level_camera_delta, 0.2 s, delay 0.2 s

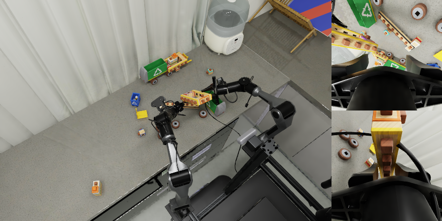R 219 1076 772, -97 26 -1, -22 -79 58, 31. L 41 1058 655, 26 65 71, -75 60 -27, 76. Camera 1302, 0 85 52, 100 0 0

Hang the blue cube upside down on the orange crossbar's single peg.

R500500500500500500469 L470531494494520537501
